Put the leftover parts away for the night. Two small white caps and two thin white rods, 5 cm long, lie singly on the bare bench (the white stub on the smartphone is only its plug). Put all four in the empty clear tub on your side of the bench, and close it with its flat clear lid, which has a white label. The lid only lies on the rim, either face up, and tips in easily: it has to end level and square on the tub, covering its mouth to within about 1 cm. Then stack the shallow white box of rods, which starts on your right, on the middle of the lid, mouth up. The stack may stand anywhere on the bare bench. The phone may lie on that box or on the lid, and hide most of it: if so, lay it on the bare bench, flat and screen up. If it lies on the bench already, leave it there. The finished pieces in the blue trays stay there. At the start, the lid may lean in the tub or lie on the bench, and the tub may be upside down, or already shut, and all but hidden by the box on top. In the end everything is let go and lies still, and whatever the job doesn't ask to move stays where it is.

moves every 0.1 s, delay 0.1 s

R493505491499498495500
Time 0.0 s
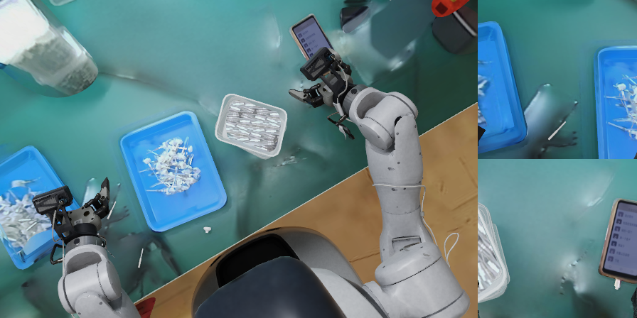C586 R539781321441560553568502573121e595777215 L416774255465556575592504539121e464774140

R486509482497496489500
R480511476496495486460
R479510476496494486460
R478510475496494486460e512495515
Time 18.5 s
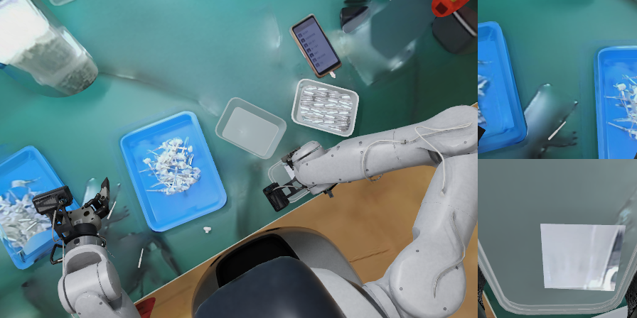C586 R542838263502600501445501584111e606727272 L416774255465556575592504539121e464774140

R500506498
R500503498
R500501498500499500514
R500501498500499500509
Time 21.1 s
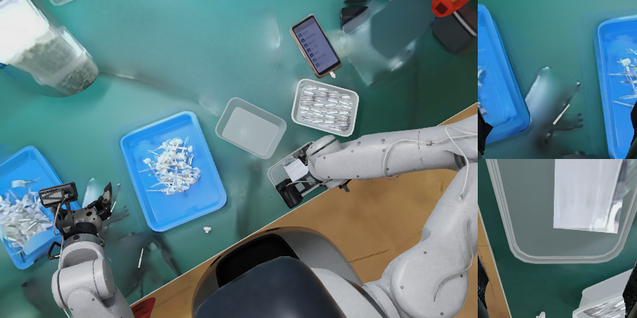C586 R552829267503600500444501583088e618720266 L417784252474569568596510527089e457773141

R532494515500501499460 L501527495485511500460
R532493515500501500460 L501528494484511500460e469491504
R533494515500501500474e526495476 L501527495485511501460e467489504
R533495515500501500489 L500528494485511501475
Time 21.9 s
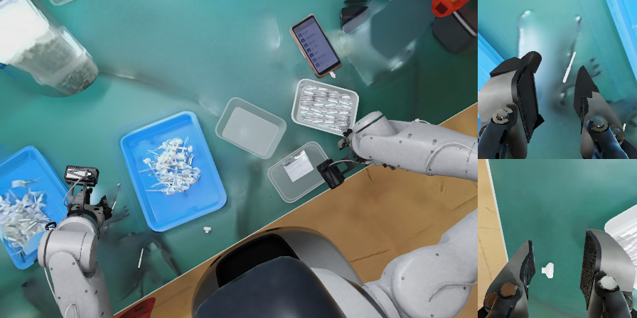C586 R577825279503600499443502582036e634715251 L420808246492593537599513489022e437767148

R533502516 L500528494484511501500
R533504516 L501527495485510501500e479486520
R531505515 L502525496486510500500e475482519
R520504509 L498516496490507501500
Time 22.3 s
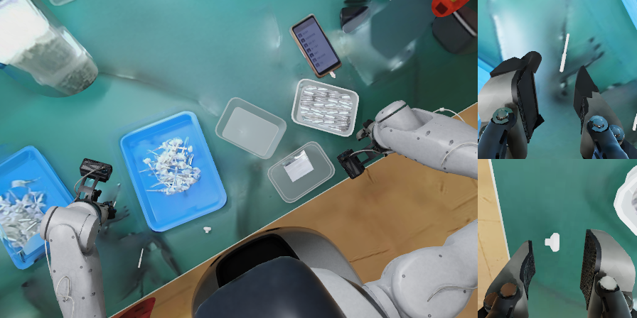C586 R590826285503600500443502582036e637713247 L421820242496598517596509472022e429762154

R516505506499501499500 L498514497492505501500
R515506505 L500516496491506501500e489489515
R516507506 L502517497491506500500e488487516
R510505502 L498509498494504501500
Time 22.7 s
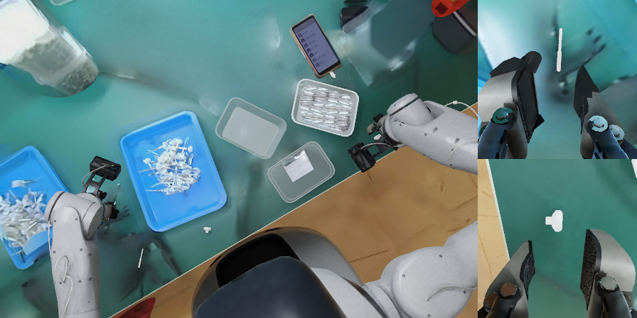C586 R595828288503600499444503583036e638713246 L421826240496600505593505463022e425758159

R505503500 L498507499497502501500
R501502499 L500508500
R501501499 L501509500499501500500e489489504
R500501498 L500508500e486486504
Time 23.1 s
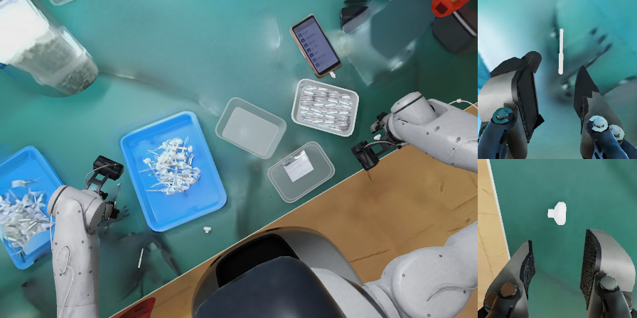C586 R597829289504600499444503583036e638713246 L422829240497600503592504462022e423756162

R500501498 L495506498498501501500
R500501498 L498506499
L500506500499501500500
L501504500e492491504
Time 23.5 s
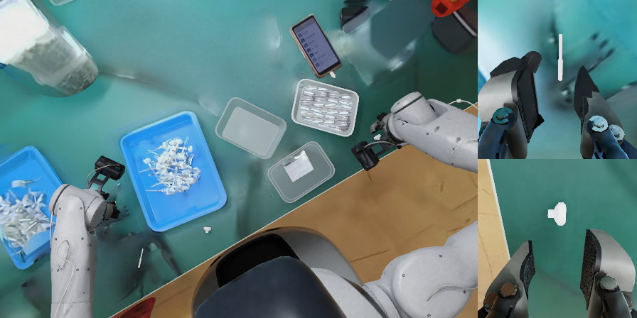C586 R597829288504600499444503583036e638713246 L421832240496600501592504461022e420753163

Le491490503
L496500499
hold
hold
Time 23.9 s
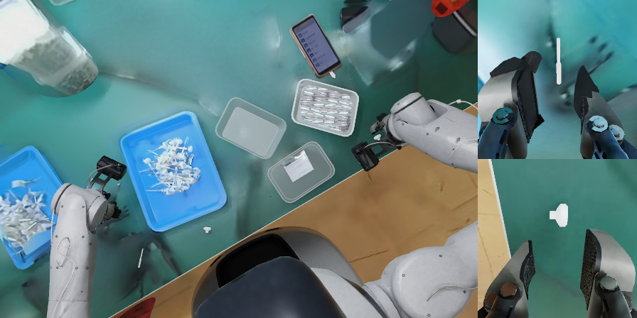C586 R597829288504600499444503583036e638713246 L421832240496600501592504460022e419751164

hold
L499502500
L500505500
L500505500
L501505500e495494503
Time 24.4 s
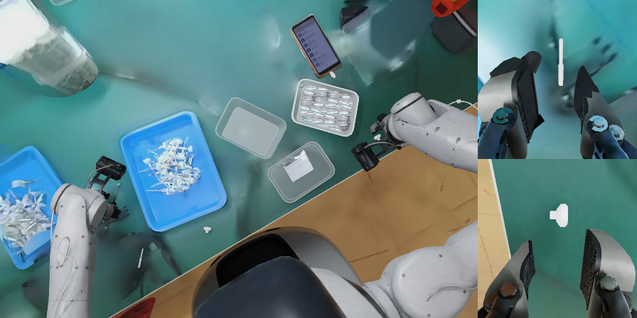C586 R597829288504600499444503583036e638713246 L421834240496600501592504460022e418751164

L501506499e494492503
L498504498
L499505499
L500506500
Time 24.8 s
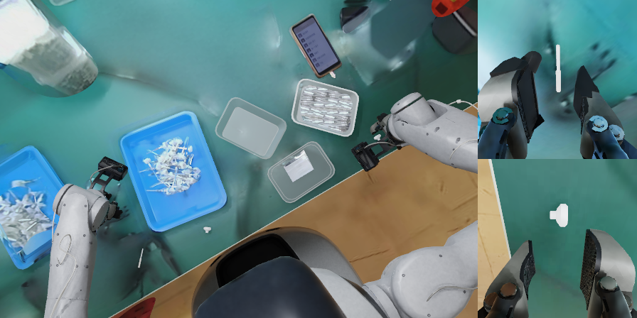C586 R597829288504600499444503583036e638713246 L421836239496600501592504460022e417749165

L501505500
L502505500e497495503
L501507499e496494504
L498505499
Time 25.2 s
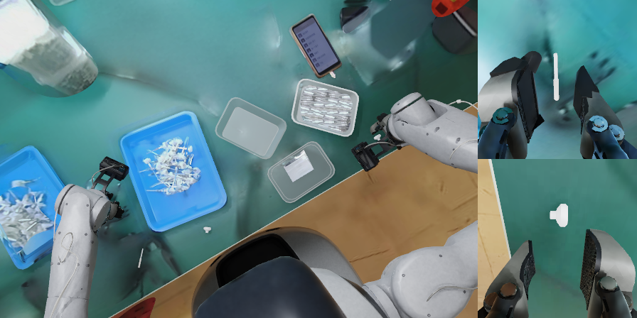C586 R597829288504600499444503583036e638713246 L422838240496600501592504460022e417749166

L498503499
L500503500
L501504500
L501504500
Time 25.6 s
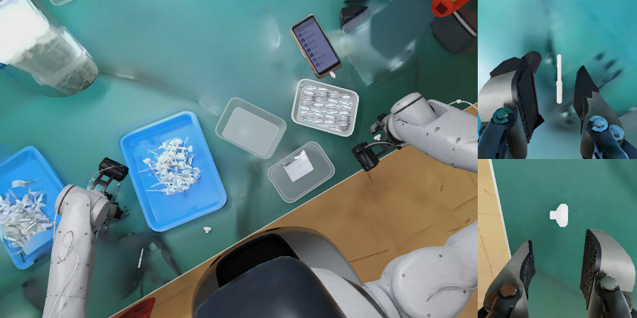C586 R597829288504600499444503583036e638713246 L421839239496600501592504460022e417748166

L501504500
L501504500e498496503
L500500500
L500500500
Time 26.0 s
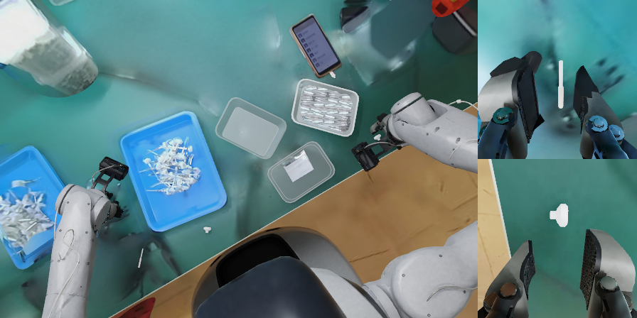C586 R597829288504600499444503583036e638713246 L421840240496600501592504460022e417748167

hold
hold
hold
L501501500500500500478
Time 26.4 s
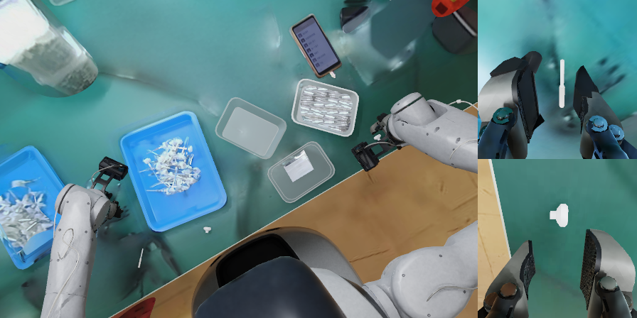C586 R597829288504600499444503583036e638713246 L421840240496600501592504460022e416747167

L501501500501500500478
L501501500501500500489
hold
L503485501
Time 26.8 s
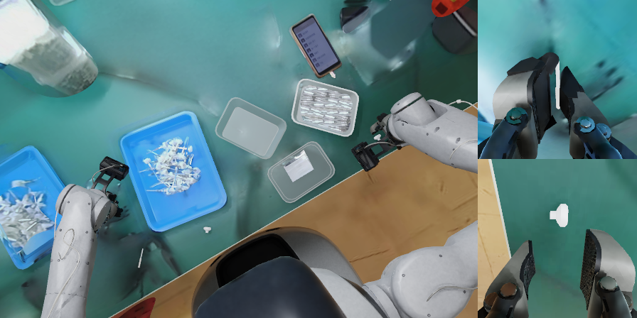C586 R597829288504600499444503583036e638713246 L421840240496600502592504460001e416747167

L507470503
L517465512503499498500
L525467518504499497500
L529476518503500497500e497492509
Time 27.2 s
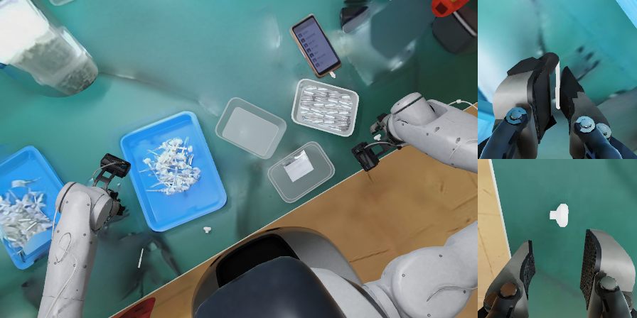C586 R597829288504600499444503583036e638713246 L427828243498600503592503462001e415745167

L529482518503500498500e498492512
L528489517503500498500
L530493517504500498500
L531495517503500498500
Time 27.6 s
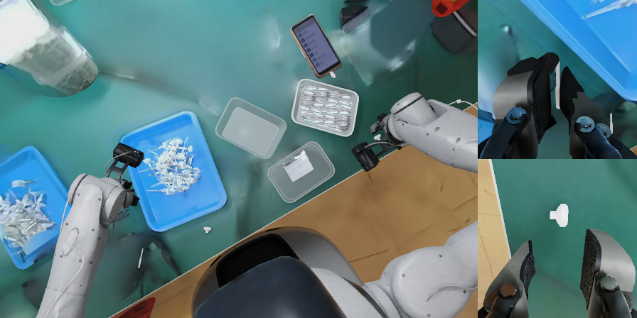C586 R597829288504600499444503583036e638713246 L438823250500600508593502463001e415744171

L531496517503500497500
L530496517503500497500e505497515
L529496517503499498500e504496515
L528496517503500499500
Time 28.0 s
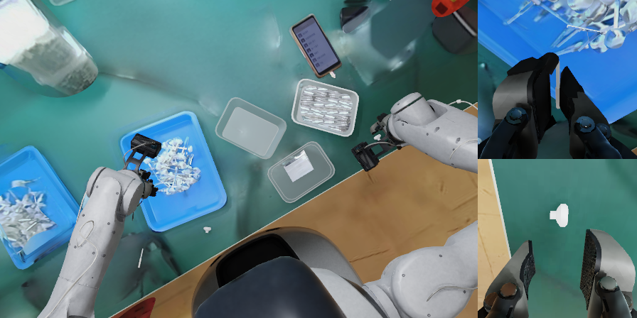C586 R597829288504600499444503583036e638713246 L450822256504599512593501464001e418745176

L530496517503500498500
L529496517503499497500
L530496517503499497500
L529496517503499498500e509499516
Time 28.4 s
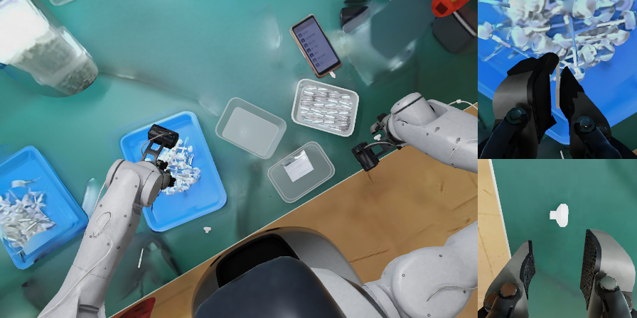C586 R597829288504600499444503583036e638713246 L462820263507599515594499466001e422746182

L530496518503500498500e509497516
L529496517503500498500
L530496517503499498500
L530496516503499498500
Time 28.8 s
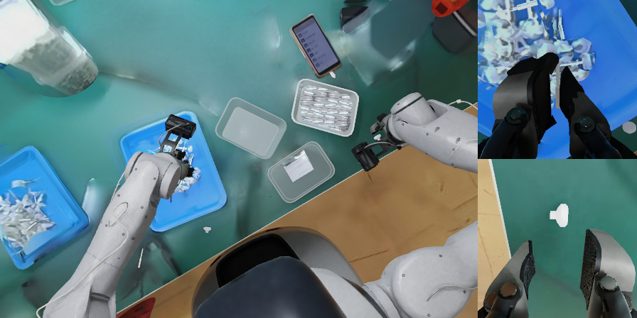C586 R597829288504600499444503583036e638713246 L474819270510598520594497467001e427746188

L530496517503500497500
L529496517503500497500
L529495517503499498500
L530495517504499498500
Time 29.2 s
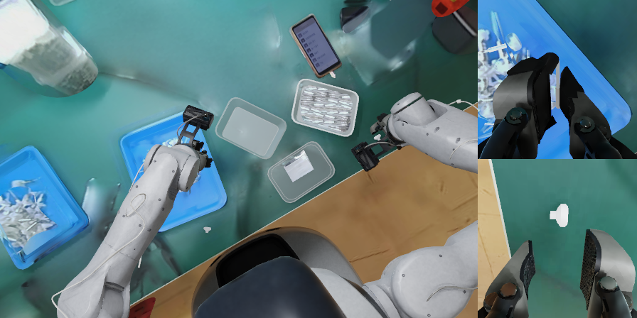C586 R597829288504600499444503583036e638713246 L485817276513596524595495468001e433747193

L530496517504499498500
L529497516503499498500
L530497516502500497500
L530497517503500497500
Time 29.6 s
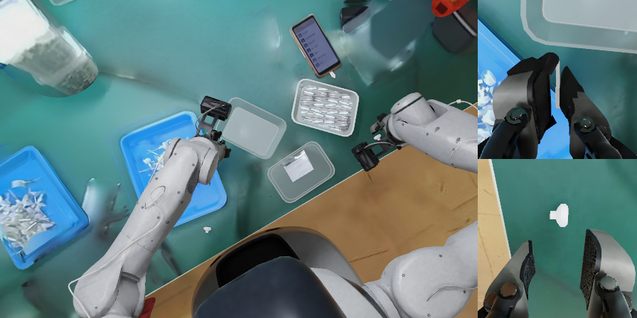C586 R597829288504600499444503583036e638713246 L497816283516595528595494468001e441748198

L528496516503499498500
L517497510
L515498509501500499500
L514499510502499499500
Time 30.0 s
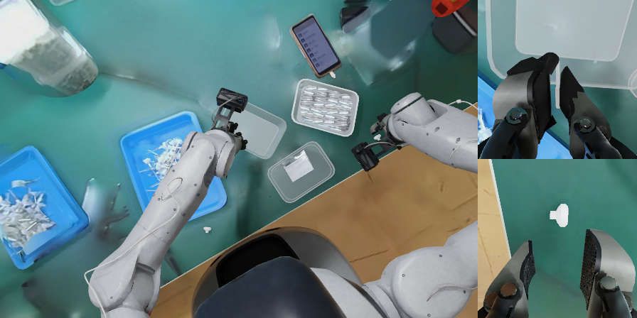C586 R597829288504600499444503583036e638713246 L505815288517594531595492469001e447748201

L517498509
L513499507501500499500
L510501506
L507502505
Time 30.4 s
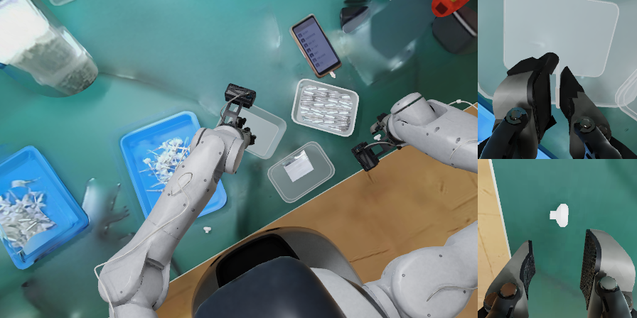C586 R597829288504600499444503583036e638713246 L511815291519593533595492469001e451748203

L506502504501500499500
L506502504
L506503503
L507503502
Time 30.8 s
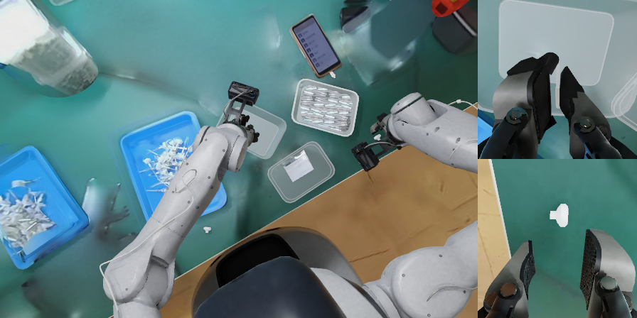C586 R597829288504600499444503583036e638713246 L513816292519592533595491469001e454748204

L505503502501500500500
L503502501
hold
hold
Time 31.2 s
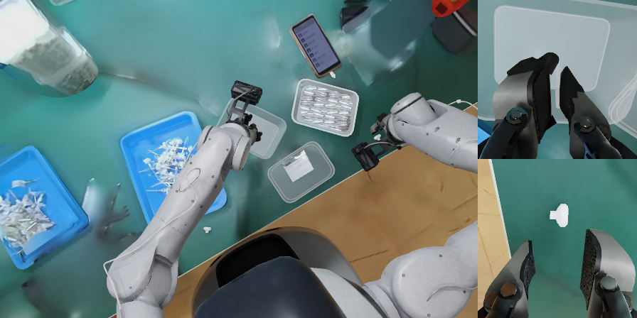C586 R597829288504600499444503583036e638713246 L514817293519592534595492469001e456748204

hold
L502513501499498499500
L503525502499497498500
L503532501
L503534502
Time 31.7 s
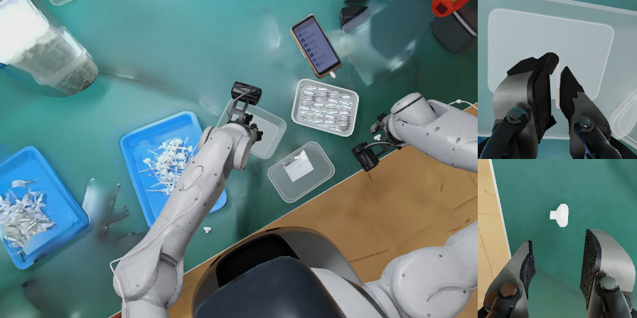C586 R597829288504600499444503583036e638713246 L515824294520592535595490472001e460749205

L503527502
L502520501
L501509501500500501514
L500503499499500501512
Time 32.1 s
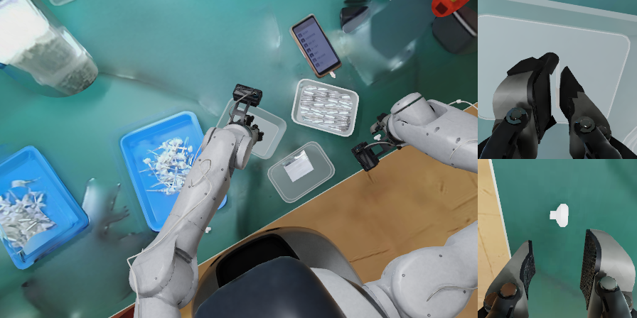C586 R597829288504600499444503583036e638713246 L516833295520592534595490472003e465749206

L500500499500500500509
hold
hold
hold
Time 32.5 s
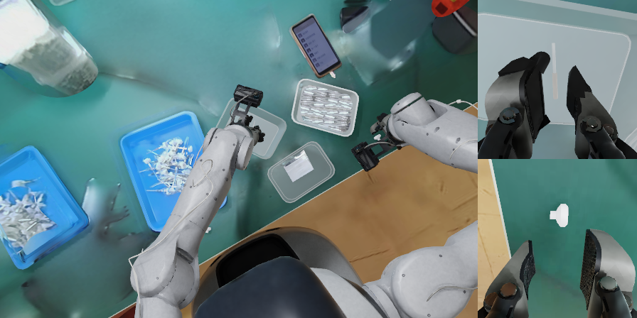C586 R597829288504600499444503583036e638713246 L516833295520592534595490472012e465749205

L498483498
L496467496
L497458497
L496458498
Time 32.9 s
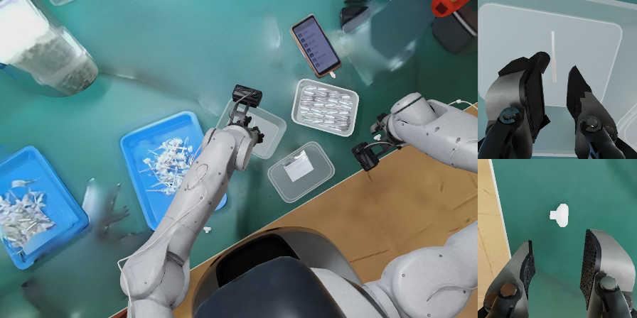C586 R597829288504600499444503583036e638713246 L515823293519592533596490472012e459749204

L498475500
L499490502
hold
hold
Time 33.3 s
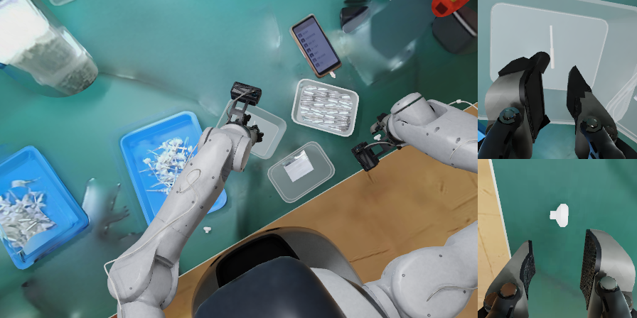C586 R597829288504600499444503583036e638713246 L514817293520592534595490472012e454748203

L493495493499499500500
L487492485498499501500
L481495479497500502510
L480500475497500502510
L478503474497499502507
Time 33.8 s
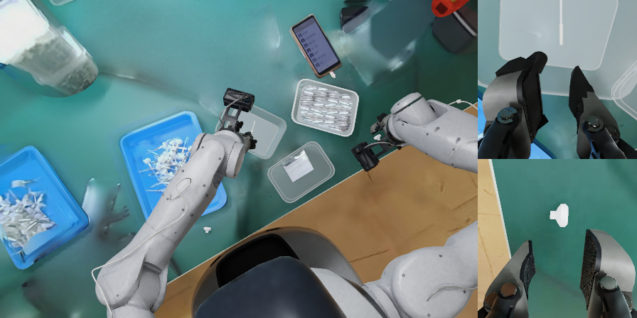C586 R597829288504600499444503583036e638713246 L508815285517594531596491473020e447749200

L478504473497500501500
L478504474497500501500
L478504473497499502500
L479503473497499502500
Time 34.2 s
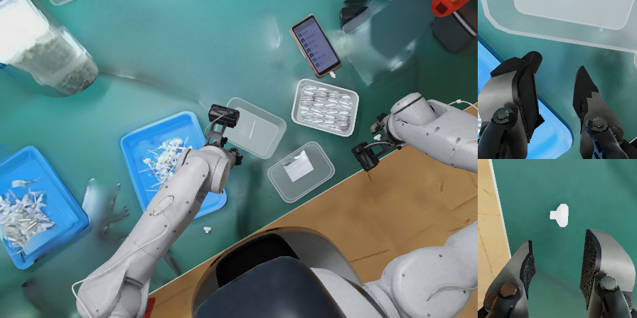C586 R597829288504600499444503583036e638713246 L499816275514595527597493475022e438751192

L478504473497500502500
L477504473497500502500
L478504473497499502500
L478504473497499502500
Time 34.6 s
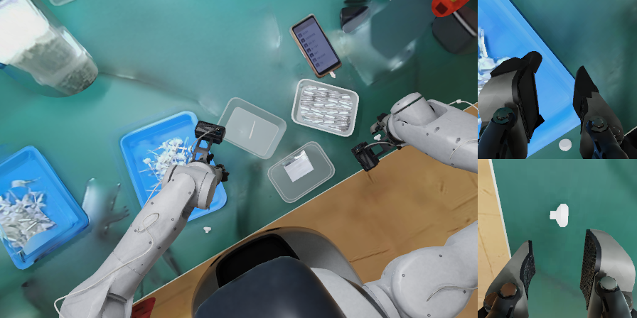C586 R597829288504600499444503583036e638713246 L490818264511597524597494476022e430751185

L478504473497500502500
L478504473496500502500
L479504473496499502500
L478503473497499502500
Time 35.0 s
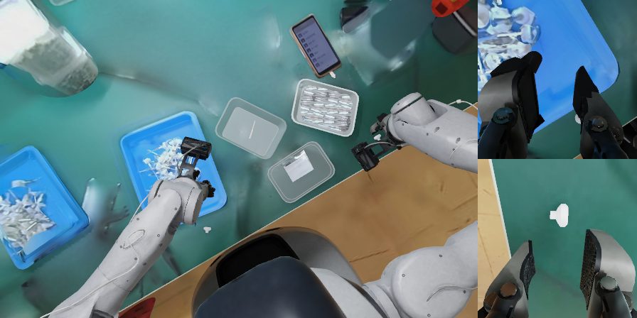C586 R597829288504600499444503583036e638713246 L481819254508598519597496477022e423749177

L478504472497500502500e480488482
L478504472497500501500e481487483
L476503474497500502500
L477502475497499502500
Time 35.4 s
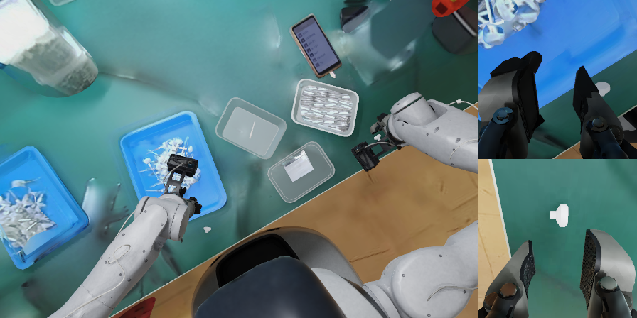C586 R597829288504600499444503583036e638713246 L472821243506599515597498478022e416746169

L479503473497499502500
L478504472496499502500
L478504473496500502500
L478504473497500502500
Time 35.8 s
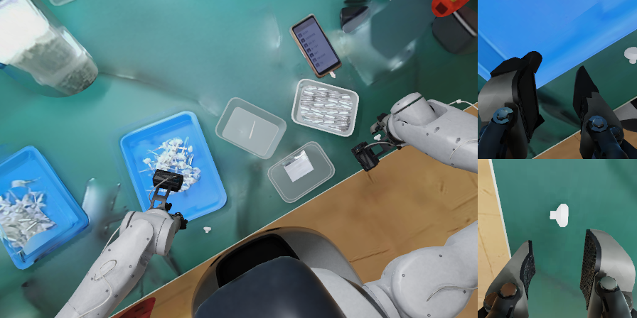C586 R597829288504600499444503583036e638713246 L464822234503599511598499479022e412742162

L478504472497499502500
L478504472496499502500e489485481
L479504473497499502500e490484482
L477505475497500502500
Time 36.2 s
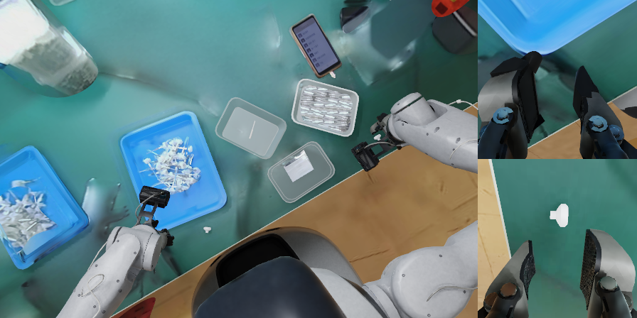C586 R597829288504600499444503583036e638713246 L454824222500600506598501480022e408737153

L478507475497500502500
L487505484
L490507486498500501500
L490508487
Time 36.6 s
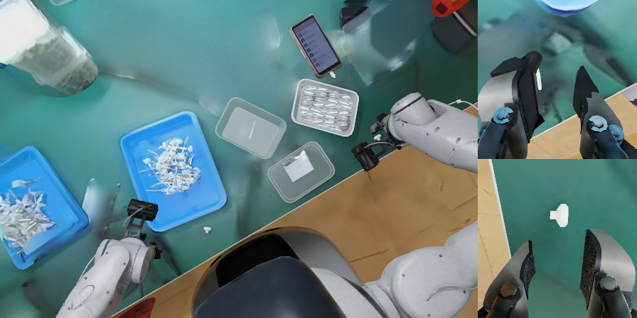C586 R597829288504600499444503583036e638713246 L448826215498600504598503480022e406734148

L487509484498499501500
L491506489
L493506492
L494506493499500501500
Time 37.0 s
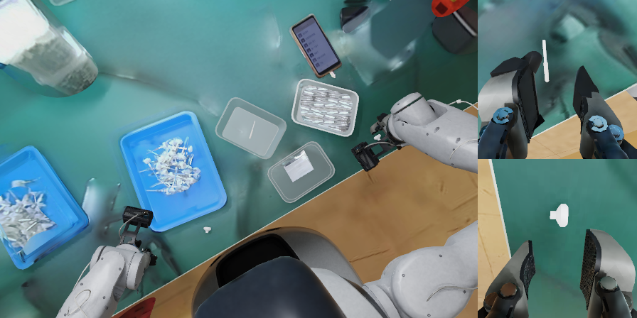C586 R597829288504600499444503583036e638713246 L445829210498600502598503481022e405732145

L493505492
L495504494
L495504494
L495504494
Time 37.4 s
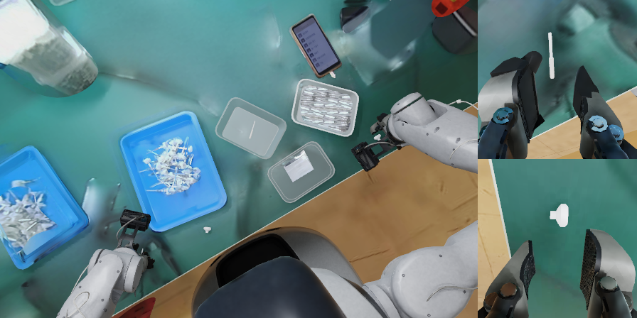C586 R597829288504600499444503583036e638713246 L443830208497600501598504481022e405732143

L495504494499500501500
L495504495
L497502497
L498501499
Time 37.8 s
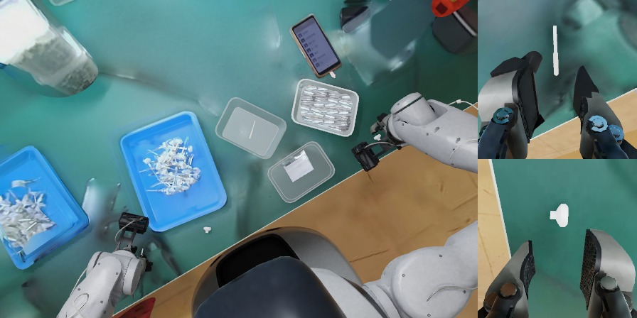C586 R597829288504600499444503583036e638713246 L441831206496600501598504481022e405732143

hold
hold
L500504500
L500506500
L501506500
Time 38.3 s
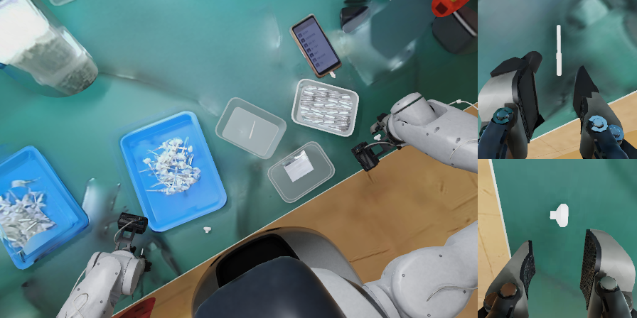C586 R597829288504600499444503583036e638713246 L441832206496600501598504481022e405732143

L501507500499500499500
L501507500
L501507500
L502507500
